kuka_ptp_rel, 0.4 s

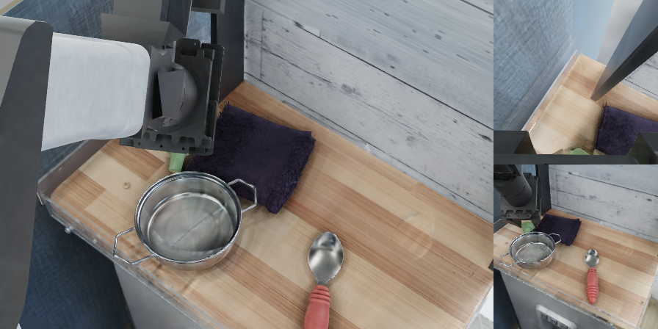R joints 27 89 43 -4 -1 -2, 313 162 21, 56 30 -77, 49 -87 1, 36. Camera 9 -160 588, 46 36 -81, 62 -79 0

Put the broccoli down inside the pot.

PTP_REL {A1 -0.01, A2 0.11, A3 0.32, A4 -0.40, A5 0.15, A6 -0.09}
GRIP(27.2)
